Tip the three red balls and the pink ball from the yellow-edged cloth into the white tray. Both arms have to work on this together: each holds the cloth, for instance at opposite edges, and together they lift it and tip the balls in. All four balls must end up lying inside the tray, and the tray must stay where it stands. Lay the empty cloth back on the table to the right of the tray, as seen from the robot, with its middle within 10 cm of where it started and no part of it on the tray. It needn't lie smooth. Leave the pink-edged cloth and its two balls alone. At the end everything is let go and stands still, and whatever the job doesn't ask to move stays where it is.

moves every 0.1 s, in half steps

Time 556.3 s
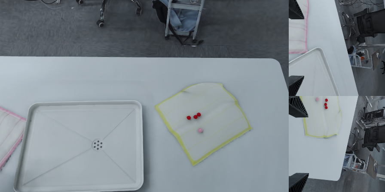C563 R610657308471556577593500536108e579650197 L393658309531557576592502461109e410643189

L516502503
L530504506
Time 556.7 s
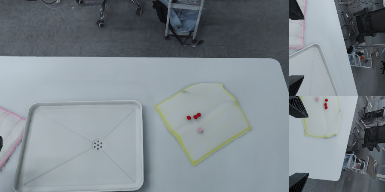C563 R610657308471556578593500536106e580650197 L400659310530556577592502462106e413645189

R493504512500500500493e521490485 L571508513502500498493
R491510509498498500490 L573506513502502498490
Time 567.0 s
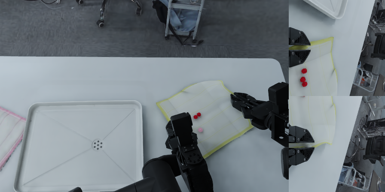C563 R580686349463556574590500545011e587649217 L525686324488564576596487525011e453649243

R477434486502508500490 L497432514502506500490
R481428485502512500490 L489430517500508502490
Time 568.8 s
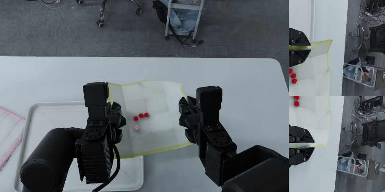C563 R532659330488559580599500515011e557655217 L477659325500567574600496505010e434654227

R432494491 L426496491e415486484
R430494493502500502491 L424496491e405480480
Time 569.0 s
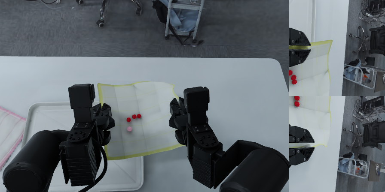C563 R526659329488559580599500515010e557655219 L470659324500567574600495505010e426652226

R428496491 L424498491
R425498489504498502491 L428498491504500500492
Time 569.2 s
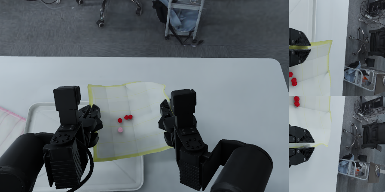C563 R519659328488559580599500514010e556655219 L463659323500567574600495504010e419650223

R423496489 L425498489
R425498485504498502491 L425500489504498502492
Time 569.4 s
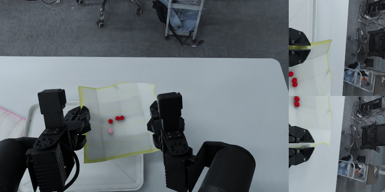C563 R512659327488558581599500514010e555655219 L456659322500566575600495504010e413649218

R425498489506498502491 L427500489506498500492
R427500489 L431500489506498500492
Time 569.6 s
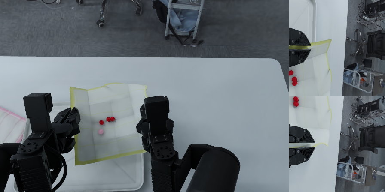C563 R505659326488556582599500514010e554655219 L449659321500565576600495503010e409647213

R433502487504498500491e503498512 L435500490
R454496493 L456500493
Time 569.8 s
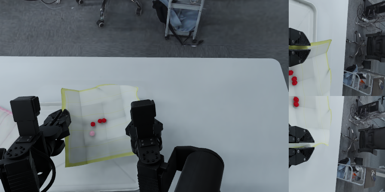C563 R500659325488555582599500515010e554655220 L444659320500564577600496504009e405645209

R466498494 L464500496504498500492
R468498496504500502491e513498517 L468498498
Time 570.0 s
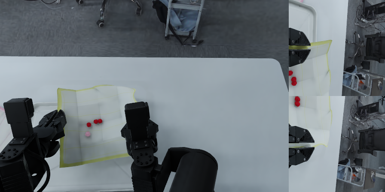C563 R497659324488555583599500515010e554655220 L441660320500563577600495504009e404644207

R468496496e521498521 L468500496
R476500498 L474498498504498502492
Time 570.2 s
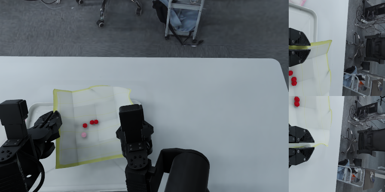C563 R494660324488554583599500515010e556654222 L438660319499563578600496504009e403643204

R480496501 L480498499
R484496499e519496519 L488498497
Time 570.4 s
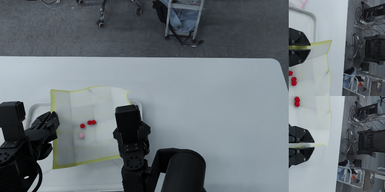C563 R492660324488554583599500515010e556654223 L436660319499563578600496505009e402642203

R486494499504500502491e526496526 L488496499
R490496503 L488496501
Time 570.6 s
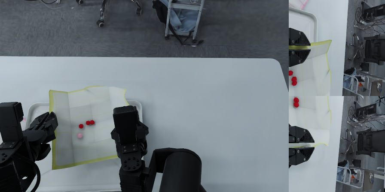C563 R491660324487553584599500515010e558654226 L436660318499563578600496505009e402641202

R490498499 L488496501
R490496499 L488496501
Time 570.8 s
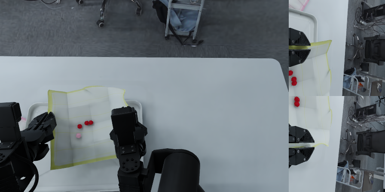C563 R490660323487553584599500515010e559654226 L435660318499562578600496505009e401641201

R488496499e518494525 L488496499504500500492
R492494501e520494525 L492496501
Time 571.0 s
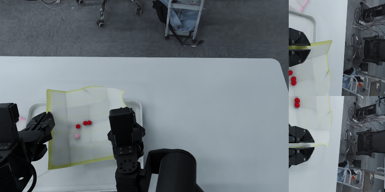C563 R489660323487553584599500515010e560653228 L434660318499562579600496504009e401641200

R500496504 L496498500
R498496502 L498496502
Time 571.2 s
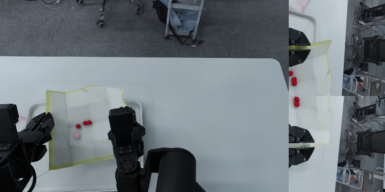C563 R489660323488553584599500515010e561653229 L433660318499562579600496504009e401640200

R498496500 L498496502
R498496500 L500496502
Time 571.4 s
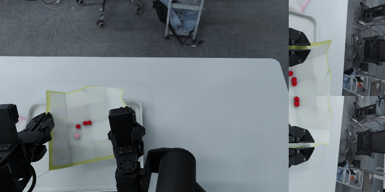C563 R489660323488553584599500515010e561653229 L433660318499562579600496504009e401640200

R498496502 L500496502
R498496502
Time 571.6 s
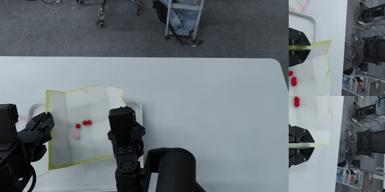C563 R489660323487553584599500515010e561653229 L433660318499561579600496504009e401640200

hold
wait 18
R500500498504500500491 L500500500504500500492
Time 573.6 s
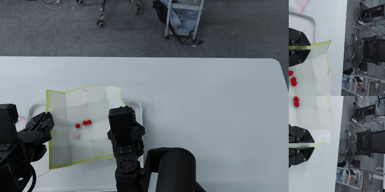C563 R489659324487552584599500515010e561653229 L433660319499560580600496504009e401640199

R502500498510500501491 L498500500508500501492
R504506494518498501491 L500504494516500501492
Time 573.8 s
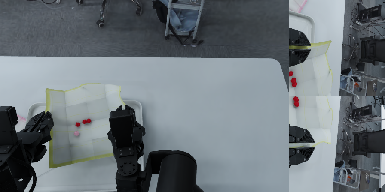C563 R489659324487548587599501515010e564653228 L432659319498557582600497505009e402640195

R502508494524498502491e559494492 L498504494524500502492
R503510488526498500491e557492492 L507512484524502502492
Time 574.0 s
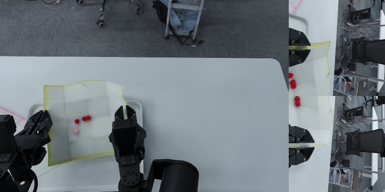C563 R490659324486539591599501515010e569653227 L432658319497548588600497505009e403638188

R503508490528498500491 L505512484526502502492
R501508488528498500491 L507512484526502502492
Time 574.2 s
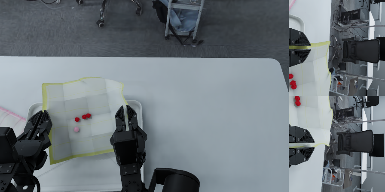C563 R490658323486529595599500515010e573652226 L432658319497538593600498504009e404635181

R501512486528500500491 L505516482526500502492
R501510486528498502491 L505514484526502502492
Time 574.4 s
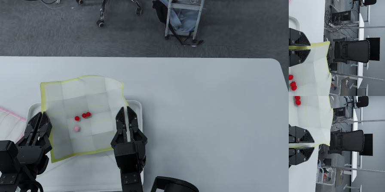C563 R490658323486518597599499514010e575652224 L432658318496527596600498504009e406634176

R501510488528498500491 L505516484524502502492
R505506488528498498491 L503514486526500502492
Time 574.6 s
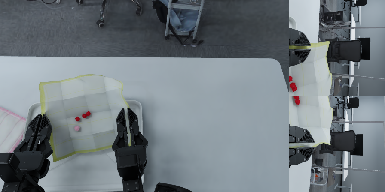C563 R491658322486507599599498514010e577652223 L431658317496517598600498504009e408633173

R501502486528498496491 L505514486528500498492
R503498488528498494491 L505516486526502496492
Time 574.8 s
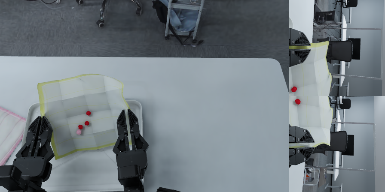C563 R491657321486497599599495514010e577652223 L431658315496507600600496504009e412635172

R501494488530498494491 L503512490526502496492
R503480492531498492491 L503504492528500496492e547530509
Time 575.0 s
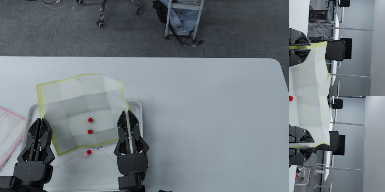C563 R491656320485487598599492514010e577651224 L431659315496496600600494504009e416637172

R501474492529498490491 L505500492528498494492e545532517
R500456494525498490491 L506488494523498491492
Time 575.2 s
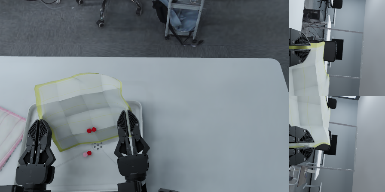C563 R491652319484478596598487513010e577651225 L430658314494487599599490505009e420640174

R500448496521496489491 L510476499519500491492
R500452496516496493491 L510476499515502493492
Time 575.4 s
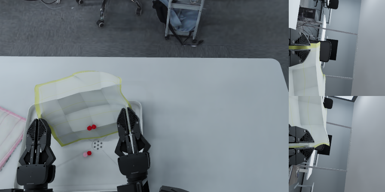C563 R492647319483472595598483513010e579651226 L430655314493481598599487505009e422642175

R498466496511498493491e507500492 L508484499508502497492
R496482496504498496491e501502488 L508492499e487500507
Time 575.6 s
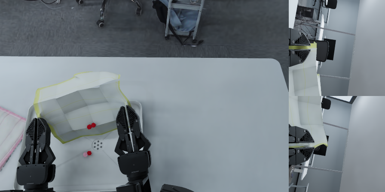C563 R491645319481470594597480513010e579650226 L430654314492479597599485505009e422642176

R502494498 L510496499e485498507
L512498499
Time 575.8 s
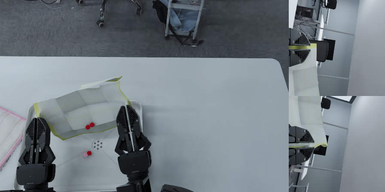C563 R491644319481470594597481513010e579650226 L430654314492479597599485505009e421642176

L510500499
L508500499
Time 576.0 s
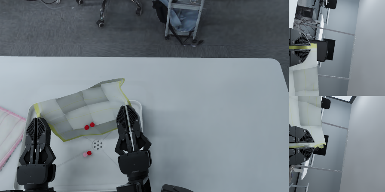C563 R491644319481470594597481513010e579650226 L431654314492479597599485505009e420642176

L508500499
L506500498
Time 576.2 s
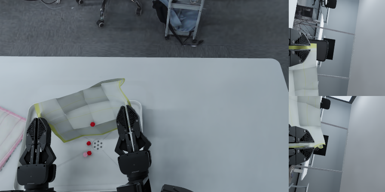C563 R491644319481470594597481513010e579650225 L431654314493479597599485504009e420642176

L504500500
hold
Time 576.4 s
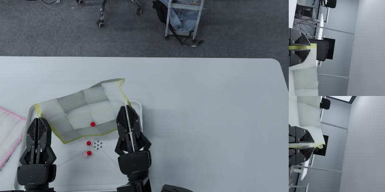C563 R491644319481470593597481514010e579650225 L431654314493479597599486504009e420642176

hold
hold
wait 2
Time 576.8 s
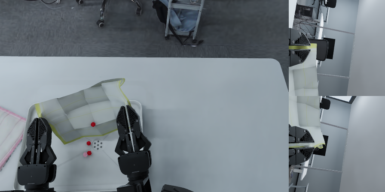C563 R491644319481470593597481514010e580650225 L431654314493479597599486504009e420642176

R500488498502500496491 L500494500504500498492
R500476498506500494491 L500488500506500494492
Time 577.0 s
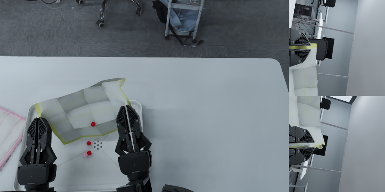C563 R491643318480469593597479513010e580650226 L432653314493477597599485503009e421642176

R498454500511498493491 L500478500509498489492
R496436500513498489491 L500470500513496487492
